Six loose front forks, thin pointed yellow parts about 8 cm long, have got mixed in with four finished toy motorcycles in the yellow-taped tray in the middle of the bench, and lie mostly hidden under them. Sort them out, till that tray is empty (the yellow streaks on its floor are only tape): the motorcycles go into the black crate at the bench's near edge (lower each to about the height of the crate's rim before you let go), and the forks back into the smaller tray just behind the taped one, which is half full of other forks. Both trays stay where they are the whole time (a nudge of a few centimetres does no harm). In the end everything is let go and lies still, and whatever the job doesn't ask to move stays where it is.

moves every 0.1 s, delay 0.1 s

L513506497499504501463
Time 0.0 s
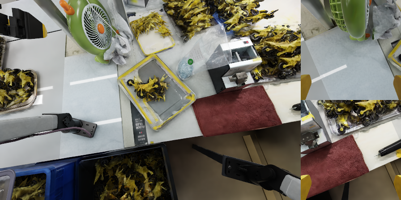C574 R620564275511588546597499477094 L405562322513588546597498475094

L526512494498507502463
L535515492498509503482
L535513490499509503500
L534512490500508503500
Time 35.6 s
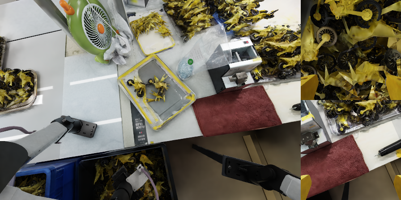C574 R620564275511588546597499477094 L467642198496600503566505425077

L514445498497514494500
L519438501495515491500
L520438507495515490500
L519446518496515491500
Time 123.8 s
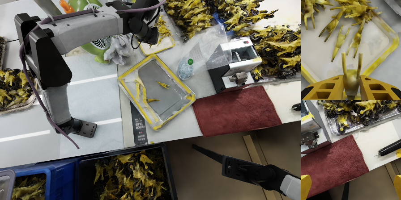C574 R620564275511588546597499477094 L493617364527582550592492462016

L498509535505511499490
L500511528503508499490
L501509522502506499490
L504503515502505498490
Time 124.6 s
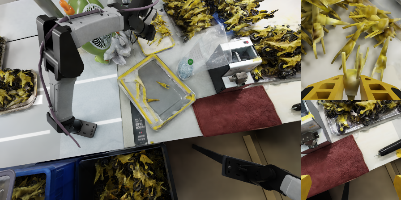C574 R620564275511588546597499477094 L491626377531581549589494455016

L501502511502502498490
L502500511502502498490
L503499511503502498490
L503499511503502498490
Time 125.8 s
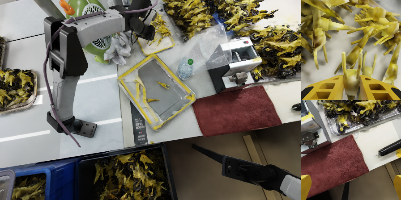C574 R620564275511588546597499477094 L490629381532581550588493454016

L501498501
L501498500
hold
hold
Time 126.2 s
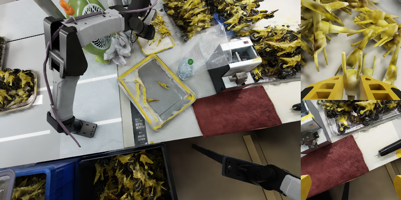C574 R620564275511588546597499477094 L491628382534580550588493453016

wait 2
L500500500500500500521
L500500500500500500521
L500500500500500500516
hold
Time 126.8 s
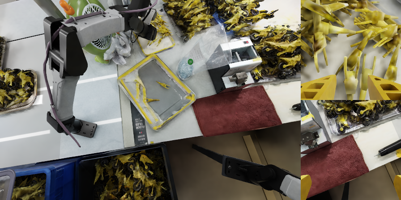C574 R620564275511588546597499477094 L491628382534580550588493453035

hold
hold
L501492496500505502500
L501484493501511503500
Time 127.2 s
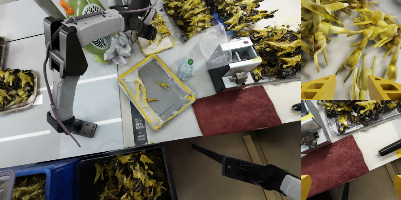C574 R620564275511588546597499477094 L491628382534580550588493452035

L503473486501518504500
L506461483503523504500
L509452479505526503500
L511444476507528501500
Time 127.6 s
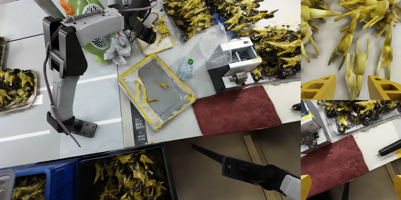C574 R620564275511588546597499477094 L490630376535585540579496439035

L513446470507529501500
L514454464506529501500
L514469459505529502500
L514482452503530504500
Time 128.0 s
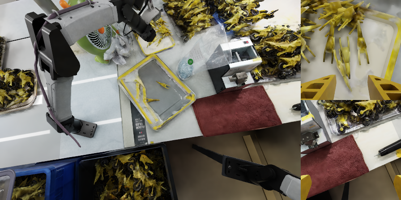C574 R620564275511588546597499477094 L492618370542584534561501421035

L514492447501531506500
L512495448501531506500
L511492450502530505500
L510490450503530504500
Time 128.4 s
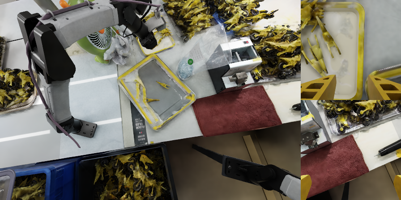C574 R620564275511588546597499477094 L496619355544588519532504406035

L510488450503530503500
L510489450502530504500
L510490450502530504500
L509491451502530504500
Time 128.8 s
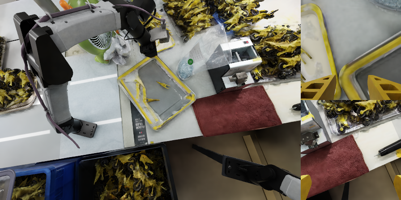C574 R620564275511588546597499477094 L498620343542590507504506400035

L509491451502530503500
L508490451502530503500
L508491451502530503500
L508492451502530503500
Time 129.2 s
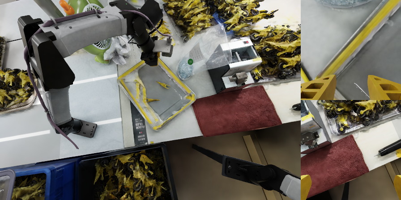C574 R620564275511588546597499477094 L501622330537593496475505403035

L508494454502525502500
L508495460502519500500
L504497464501514500500
L502497470500508500500
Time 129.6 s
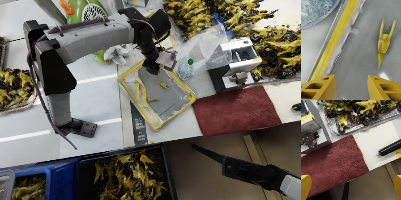C574 R620564275511588546597499477094 L503624318532594489455505411035

L502495476500505499500
L502494479500503498500
L501493481
L500493481
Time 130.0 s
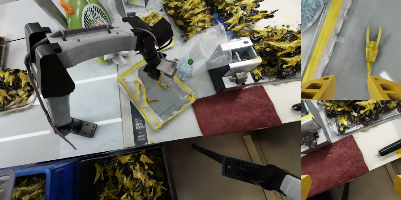C574 R620564275511588546597499477094 L504626314532594488451506413035

L500493482
L500493482
L500493482
L500492485
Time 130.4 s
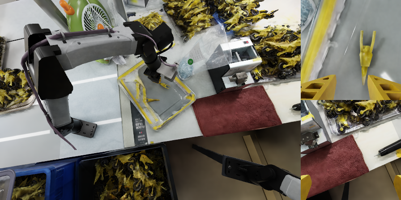C574 R620564275511588546597499477094 L505627312532594488450506414035

L499490487
L499489490
L499489490
L499489490
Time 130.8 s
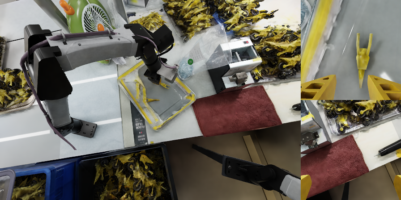C574 R620564275511588546597499477094 L505628311532594488450506414035

L499489490
L500490492
L500494495
L498499498
